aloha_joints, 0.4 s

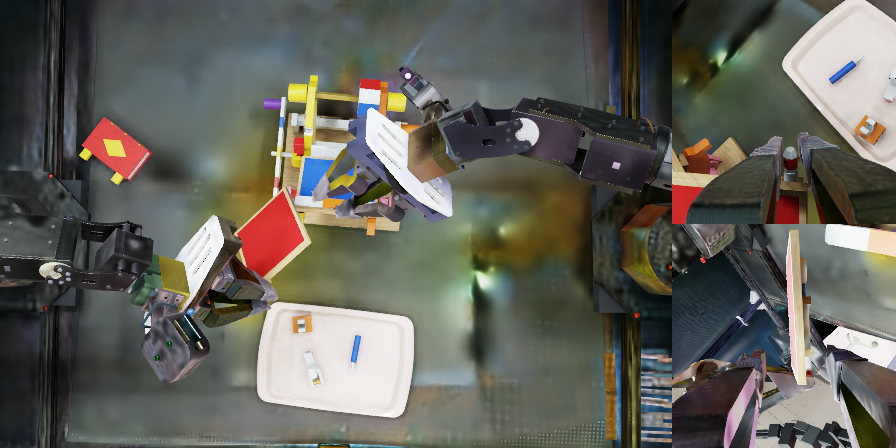R joints -20 -6 23 54 36 55, 45 7 238, -24 77 -59, -42 -63 -66, 31. L joints -3 -21 40 -35 23 73, -63 79 220, -28 -74 -61, -71 59 -39, 7. Camera -6 -4 846, 4 1 -100, 1 -100 -1
[-0.045, -0.368, 0.700, -0.614, 0.401, 1.271, 0.11, -0.342, -0.105, 0.401, 0.948, 0.620, 0.953, 0.50]

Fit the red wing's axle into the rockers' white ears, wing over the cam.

[-0.041, -0.372, 0.680, -0.626, 0.389, 1.280, 0.00, -0.341, -0.110, 0.398, 0.948, 0.624, 0.950, 0.49]
